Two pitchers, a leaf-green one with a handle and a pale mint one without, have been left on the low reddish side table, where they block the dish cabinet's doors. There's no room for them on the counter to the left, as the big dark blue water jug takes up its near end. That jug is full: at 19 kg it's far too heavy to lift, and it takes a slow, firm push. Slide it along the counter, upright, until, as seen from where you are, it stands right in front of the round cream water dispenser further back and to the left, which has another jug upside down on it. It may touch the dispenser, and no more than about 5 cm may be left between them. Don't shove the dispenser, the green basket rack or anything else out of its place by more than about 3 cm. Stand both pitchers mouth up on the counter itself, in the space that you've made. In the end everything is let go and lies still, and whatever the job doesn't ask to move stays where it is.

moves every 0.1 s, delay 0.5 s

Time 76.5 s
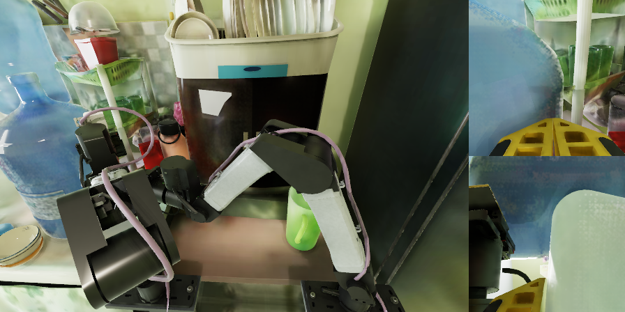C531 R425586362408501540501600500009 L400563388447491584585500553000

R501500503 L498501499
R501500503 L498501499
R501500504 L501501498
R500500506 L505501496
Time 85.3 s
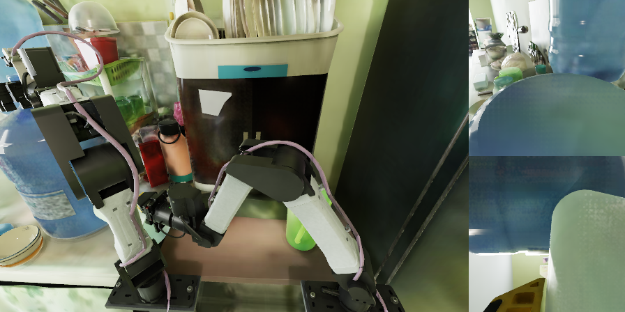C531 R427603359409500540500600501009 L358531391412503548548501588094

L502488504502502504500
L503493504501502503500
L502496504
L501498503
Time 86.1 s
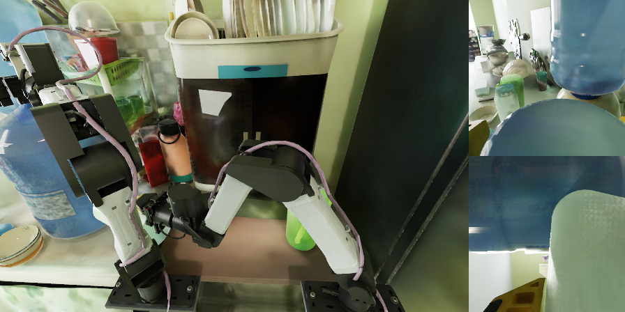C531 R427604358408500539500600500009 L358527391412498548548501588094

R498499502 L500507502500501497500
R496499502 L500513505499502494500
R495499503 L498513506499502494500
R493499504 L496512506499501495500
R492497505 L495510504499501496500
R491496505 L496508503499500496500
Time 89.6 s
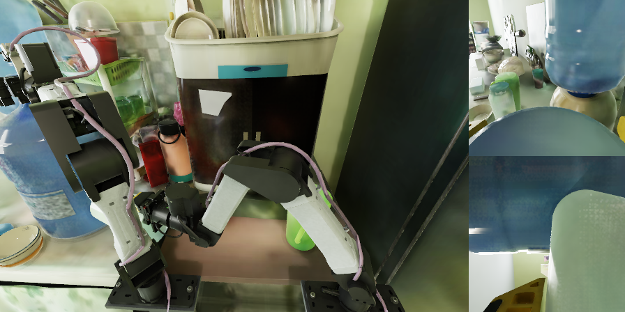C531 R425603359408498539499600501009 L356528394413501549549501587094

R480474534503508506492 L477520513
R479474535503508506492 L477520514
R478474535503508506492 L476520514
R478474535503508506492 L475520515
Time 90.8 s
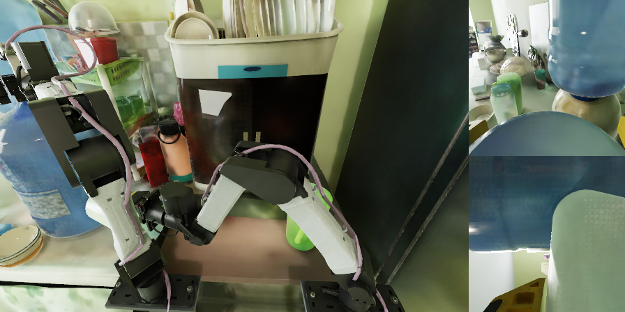C531 R421603360408499538499600500009 L353527395412501548548500588095

R478476538503508506492 L474523516499503498500
R478476538503508506492 L474524517499503497500
R478476538503508506492 L474524517499502497500
R478477538503508506492 L474524516499502497500
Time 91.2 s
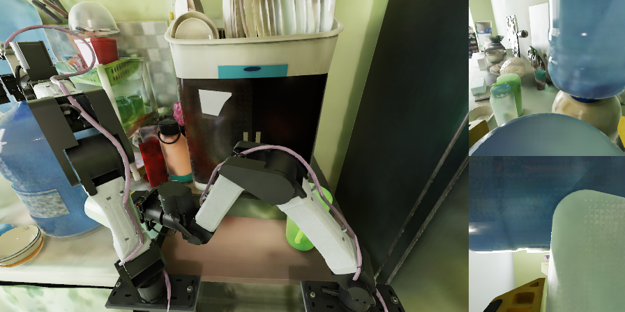C531 R420603360408499539499600500009 L351527395412501548548500588095

R479477538503508506492 L474525516498502497500
R480477538503508506492 L475526516498503497500
R480477538503508506492 L475526516498503497500
R480477538503508505492 L475527516498503497500
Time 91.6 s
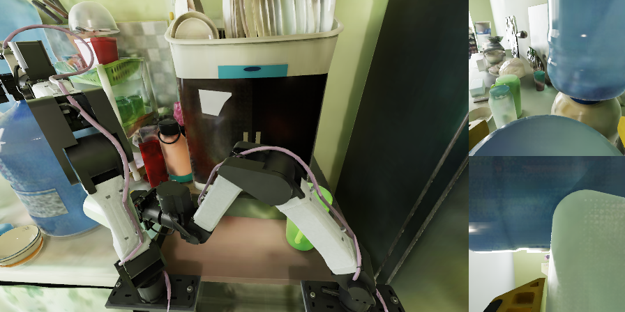C531 R419603361408499539498600500009 L350527396412501548548500588095

R481477539503508505492 L475527516498503497500
R481477539503508505492 L475527516498503497500
R481478539503508506492 L475527517498502497500
R480478539503508506492 L474528517498502497500
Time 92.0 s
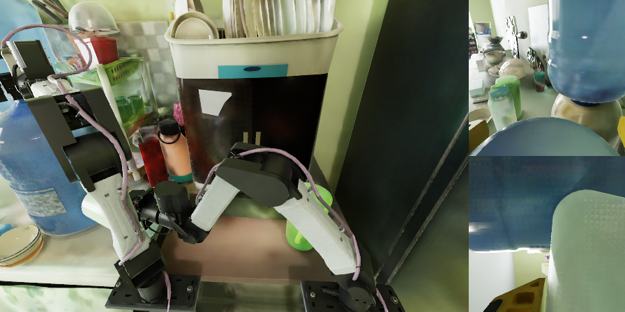C531 R417603361408498539498600500009 L349526397412500548548500588095

R480478539503508505492 L474528517498502497500
R480478540503508505492 L474529517498503497500
R481478540503508505492 L475529517498503497500
R482479540504508505492 L475529517498503497500
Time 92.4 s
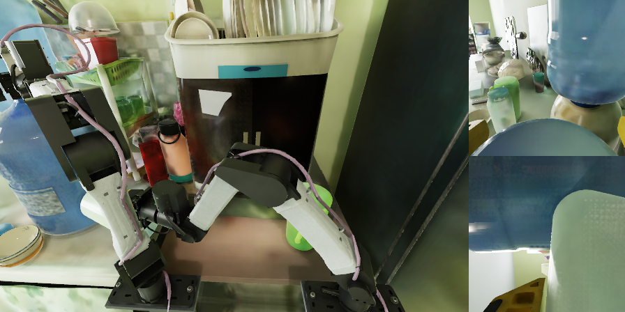C531 R416603362408499539498600499009 L348526398413500549549500587095

R482479540504508505492 L474530517498503497500
R481479540504508505492 L474530517498503497500
R481479540504508505492 L474530517498503496500
R481479541503508505492 L474531517497503496500
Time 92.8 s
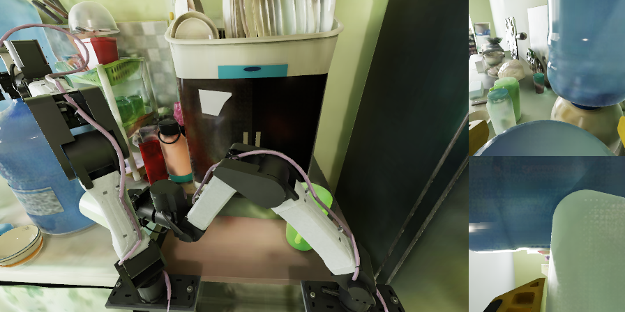C531 R415603362408499539498600499009 L347526398413500549549500587095

R482480541503508505492 L474531518497503496500
R482480541503508505492 L475532517497503496500
R483480541503508505492 L475532517497503496500
R484480541503508505492 L475534517497503496500
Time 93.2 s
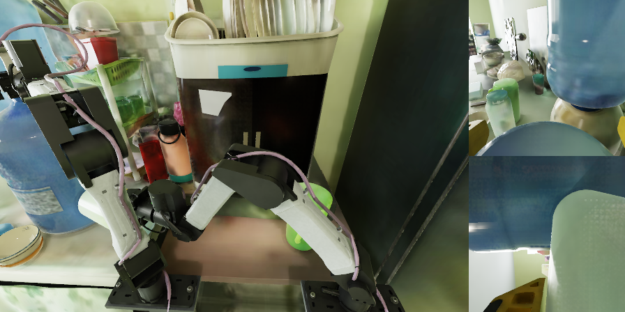C531 R413603362408499539498600499009 L345526399413499549549500587095

R484480541503508504492 L475535518497503496500
R484480541503508504492 L475534518497503496500
R484480541503508504492 L475534518497503496500
R483481542503508504492 L475534518497503496500
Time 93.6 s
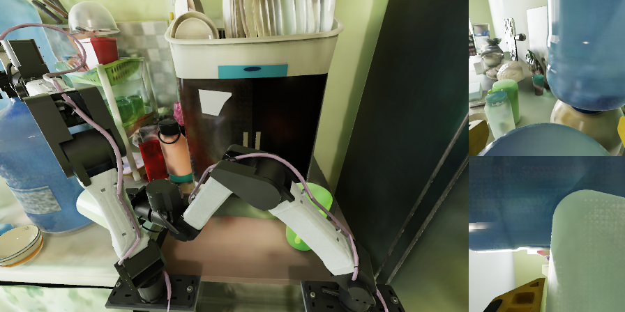C531 R412603363408498539498600499009 L344525400413499549549500587095

R483481542504508505492 L474534518497503496500
R484484538503506504492 L477532517497503496500
R484486534503505503492 L480530516497504496500
R487490529503504502492 L485528514497504496500
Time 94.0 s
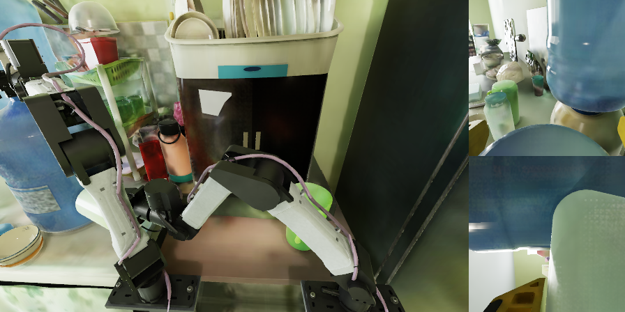C531 R411603364408499539498600499009 L343525400413499549549500587095

R490492525503503502492 L487530514497504496500
R492494522502503501492 L490529513497504496500
R493495521502503501492 L492528512497504496500
R495497519502503500492 L493526511497504496500
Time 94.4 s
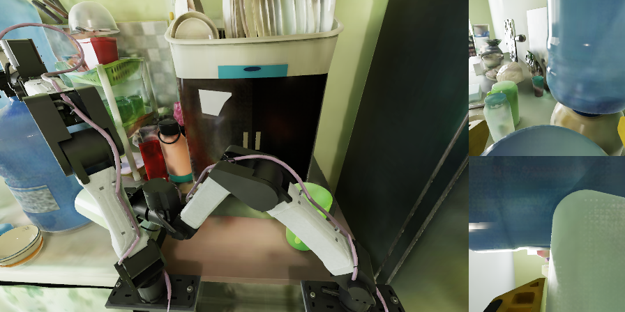C531 R410603364408499540498600499009 L342525401413499549549500587095

R495499517 L495525510497504496500
R496501515502502499492 L497523509497504496500
R497503513 L499522508498504496500
R497502513 L498522508497504496500
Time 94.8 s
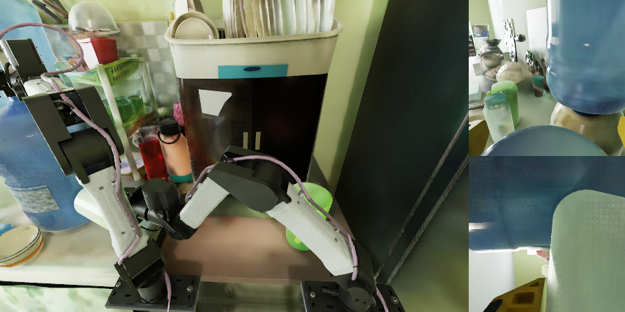C531 R409603364408499539498600499009 L342525401413499549549500587095

R497502513 L498522508497504496500
R497502513 L498523508497504496500
R497502513 L498523508497504496500
R497502513 L498523508497503496500
R497502513 L498523508497503496500
R497502513 L498523508497503496500
R497502513 L498523508497503496500
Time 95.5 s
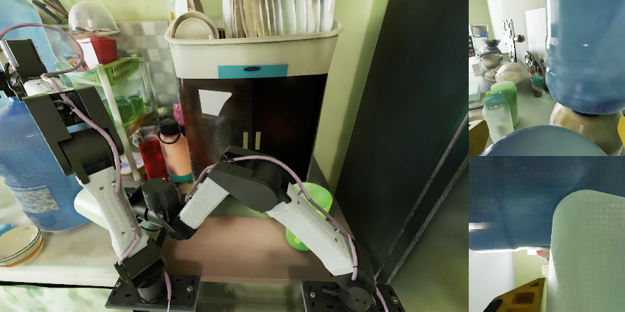C531 R409603364408499540498600499009 L342525401413499550550500587095

R497502513 L498523508497503495500
R497502513 L498523508497503495500
R497502513 L498523508497503495500
R497502513 L498523508497503495500
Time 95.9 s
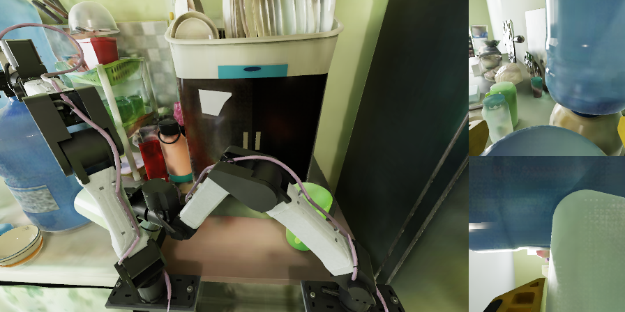C531 R409603364408499540498600499009 L342525401413498550550500587095

R497502513 L498523508497503495500
R500500500500500500492 L500500500500500500500
hold
R500500501
R500500503
R500500504
R499501504501500498492 L502503495498495498500
R498501504 L505505490496490495500
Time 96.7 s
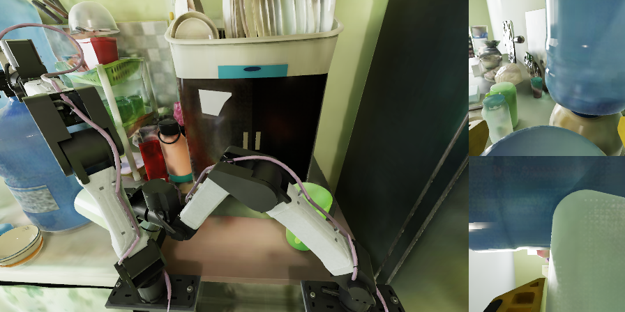C531 R410603364408498540498600499009 L342525401413498550550499587095

R498502504 L503513488496483495500
R498501504 L500520486497478496500
R498501504 L497518487498481497500
R498501504 L492517488498486497500
R497501505 L489515492498491498500
R496501505 L488514495498494498500
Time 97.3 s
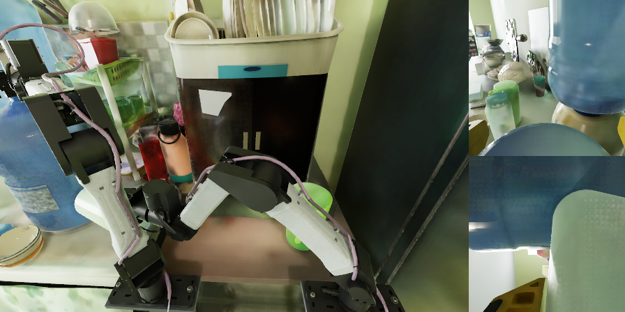C531 R410603364408498540498600499009 L342525401412499547547500588095

R495499507 L488514497498495498500
R494497509501501498492 L488512496499496498500
R493495512502502499492 L486511494499496498500
R492493516502503499492 L484512494499496498500
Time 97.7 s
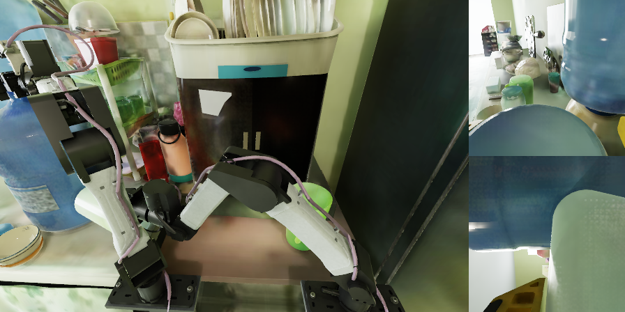C531 R410603364408498540498600499009 L344527400406501535535500594095

R492491520502504500492 L482516494498495498500
R492489525502506500492 L480520495497495497500
R493488529502507501492 L478522494497495497500
R493486532502508501492 L476524494497495497500
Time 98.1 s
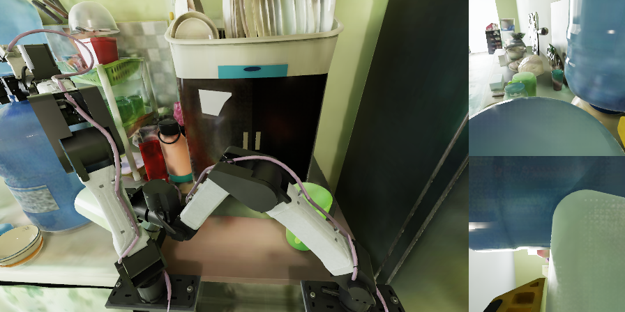C531 R410603364408498540498600499009 L342529400406502533533501594095

R494485535502508502492 L475525494497495496500
R494485537502509502492 L474526494497494496500
R494485539502510502492 L472527494497494496500
R494484541502510502492 L471527494497494496500
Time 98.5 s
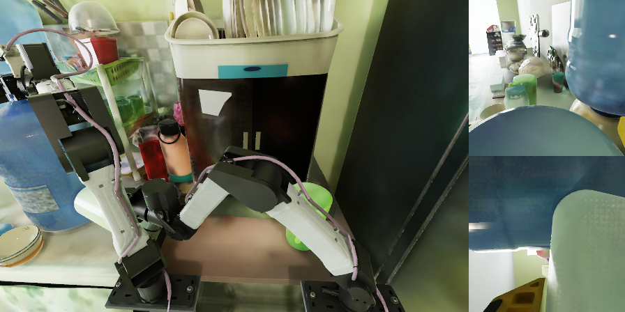C531 R409603364408499540498600499009 L341528400405501533533500595095

R494484542502510502492 L471527495497495496500
R493485543502510502492 L471527496497495496500
R493485544502510502492 L470527497497496496500
R493485545502510502492 L470528498497496496500
R493485546502510502492 L470528498496496496500
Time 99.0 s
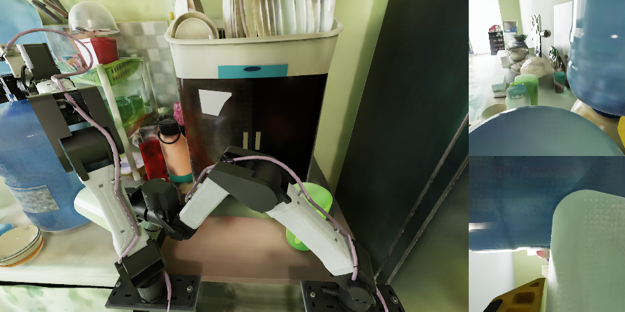C531 R409603364408499540498600499009 L341528400405501531531500595095

R493486546502510502492 L470528499496497496500
R494486547503510502492 L469528499496497496500
R494487547503510503492 L470529499496497496500
R494487548503510503492 L469529500496498496500
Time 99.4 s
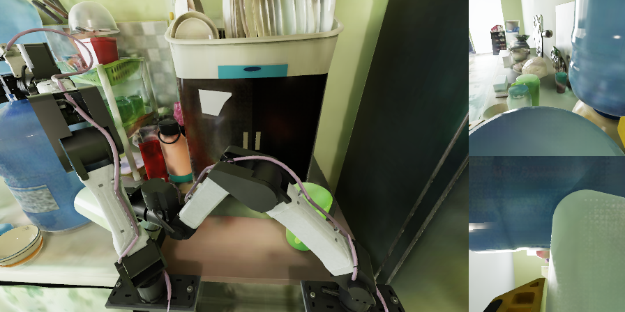C531 R409603364408499540499600499009 L341528400405500530530500595095

R494487549503510503492 L469529500496498496500
R494487550503510503492 L469529501496498496500
R493488551503510503492 L468530502496498496500
R493488552503511503492 L468530502496499496500
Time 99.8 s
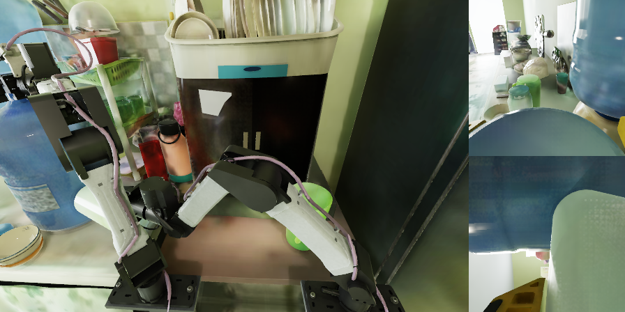C531 R408602365409500541499600499009 L340528400404500529529500596095

R493488552503511502492 L468530503496499496500
R494488553503511502492 L468530503496499496500
R494488554503511502492 L468531503496499496500
R495489554503511502492 L468531504496500496500
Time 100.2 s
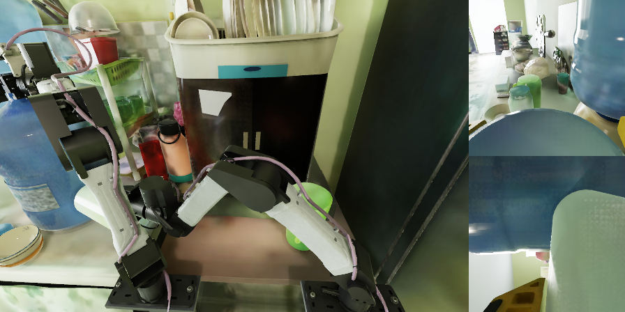C531 R408602366409500540499600499009 L339528400404500528528500596095

R495489554503512503492 L468532504496500496500
R495489555503512503492 L468532504496500496500
R496489555503512503492 L468532504496500496500
R496489556503513502492 L468533504496500496500
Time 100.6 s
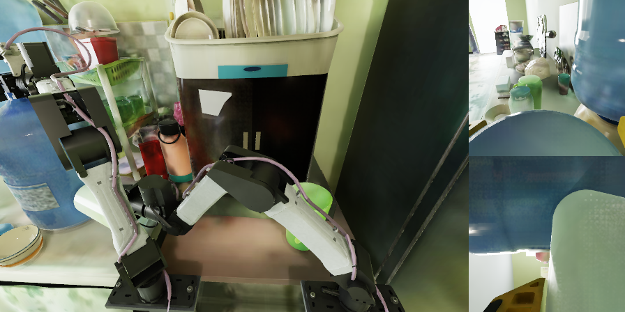C531 R407602367408500540499600499009 L338527401404500527527500596095

R496489556503513502492 L468533504496500496500
R496490557503513502492 L468533505496500495500
R496490557503513502492 L468534505495500495500
R497490557503513502492 L467535505495500495500
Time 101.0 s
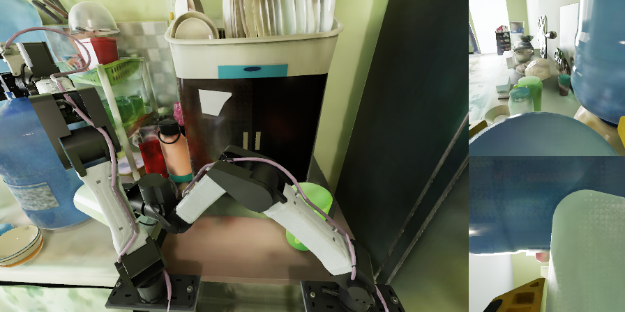C531 R406602368408500540499600499009 L337527402404500527527500596095

R498491557503513502492 L468535504495500495500
R499491556503513502492 L469536503495500495500
R499491555503513502492 L469536503495500495500
R499491556503513502492 L469536502495500495500
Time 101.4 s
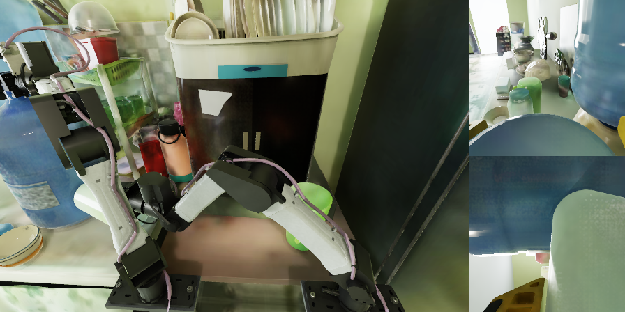C531 R405602370408500540500600498009 L336527403404499527527499596095

R499491557503514502492 L468537503495500495500
R499491557503514502492 L468537503495500495500
R500500500500500500492 L500500500500500500500
R500500500500500500492 L500500500
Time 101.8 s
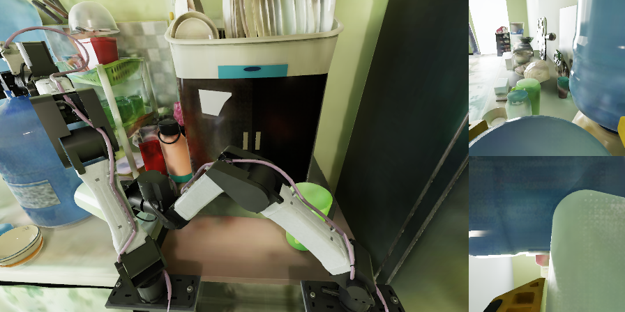C531 R404602372408500540499600498009 L335527404404499527527499596095

R503496499 L503501495
R503491501 L503501495
R503492501 L502502496
R502490501 L502502496
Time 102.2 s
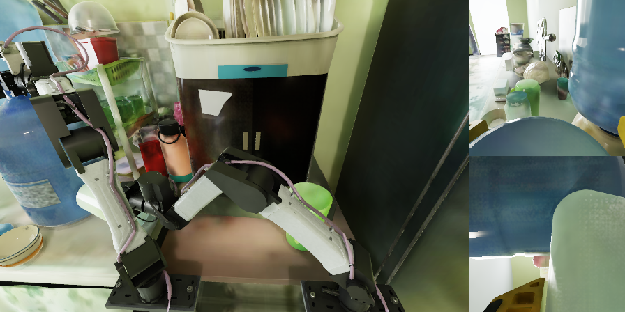C531 R404604373408501540500600498009 L334526405404498527527499596095

R501488501 L502502496
R501487501 L502502496
R501487501 L502502496
R501488501 L502502496
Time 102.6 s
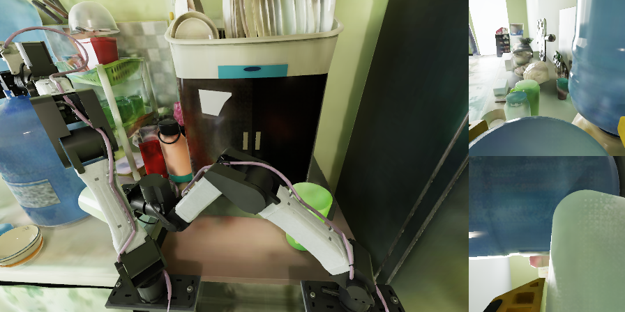C531 R405607373408502540501600498009 L334526405404498527527499596095

R501488501 L502500496
R501488501 L502497496
R501488501 L502496496
R501489500 L501497497
